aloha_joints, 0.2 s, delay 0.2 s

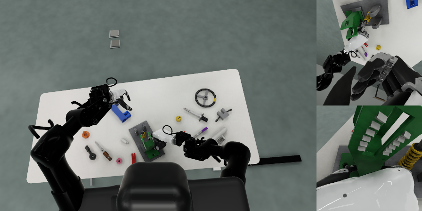R joints 47 -18 -2 78 -78 -10 -1, 324 9 33, -35 73 -58, 90 43 -1, 34, tips -36 117 223, -30 168 204, -40 120 159, -60 125 150, -80 130 142. L joints -124 21 42 -73 0 -23 27, 463 94 283, -17 -62 -76, 94 13 -32, 59, tips 36 107 226, 29 181 206, 41 123 159, 61 128 151, 82 135 145. Camera 22 -29 1224, 41 -1 -91, -6 -100 -2
[-2.164, 0.360, 0.737, -1.279, 0.003, -0.403, 0.477, 0.63, 0.036, 0.107, 0.226, 0.029, 0.181, 0.206, 0.041, 0.123, 0.159, 0.061, 0.128, 0.151, 0.082, 0.135, 0.145, 0.829, -0.307, -0.042, 1.358, -1.360, -0.181, -0.023, 0.36, -0.036, 0.117, 0.223, -0.030, 0.168, 0.204, -0.040, 0.120, 0.159, -0.060, 0.125, 0.150, -0.080, 0.130, 0.142]

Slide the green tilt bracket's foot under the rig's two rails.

[-2.164, 0.360, 0.737, -1.279, 0.003, -0.403, 0.476, 0.68, 0.036, 0.107, 0.226, 0.029, 0.180, 0.206, 0.041, 0.123, 0.159, 0.061, 0.128, 0.151, 0.082, 0.135, 0.145, 0.830, -0.300, -0.040, 1.349, -1.359, -0.182, -0.022, 0.00, -0.036, 0.117, 0.223, -0.030, 0.168, 0.204, -0.040, 0.120, 0.159, -0.060, 0.125, 0.150, -0.080, 0.130, 0.142]
